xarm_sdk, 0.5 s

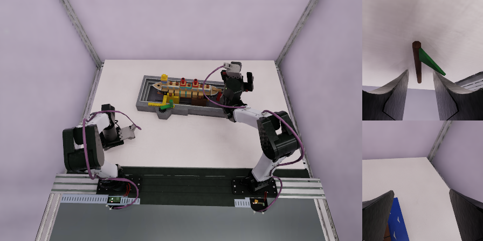R 469 -264 214, 88 -47 3, -44 -82 36, 85. L 188 408 11, -7 17 -98, -93 -36 1, 37. Camera -168 6 935, 48 2 -88, 2 -100 -2
right.set_servo_cartesian([469.4, -264.1, 213.8, 85.2, -68.8, 66.8])
right.set_gripper_position(834)
left.set_servo_cartesian([187.7, 408.3, 11.3, 179.5, 10.6, -68.9])
left.set_gripper_position(361)

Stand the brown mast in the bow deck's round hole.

right.set_servo_cartesian([469.1, -263.8, 213.8, 85.2, -68.7, 66.7])
right.set_gripper_position(839)
left.set_servo_cartesian([189.3, 407.7, 11.3, 179.9, 10.0, -68.9])
left.set_gripper_position(0)
